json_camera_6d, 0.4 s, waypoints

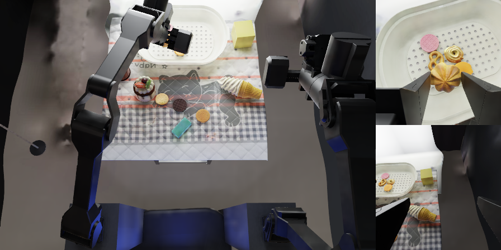R 249 -140 649, 1 -53 85, 100 3 1, 86. L -70 -267 895, 16 -18 97, 95 31 -9, 37. Camera 862, 1 -31 -95
{"right": {"position": [0.249, -0.140, 0.649], "rotation": [0.027, -0.846, -0.533, 1.000, 0.028, 0.006], "gripper": 0.086}, "left": {"position": [-0.070, -0.267, 0.895], "rotation": [0.285, -0.933, -0.221, 0.946, 0.311, -0.094], "gripper": 0.037}}

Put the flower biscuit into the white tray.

{"right": {"position": [0.249, -0.140, 0.649], "rotation": [0.025, -0.847, -0.532, 1.000, 0.027, 0.005], "gripper": 0.086}, "left": {"position": [-0.073, -0.246, 0.948], "rotation": [0.292, -0.943, -0.161, 0.946, 0.309, -0.098], "gripper": 0.031}}
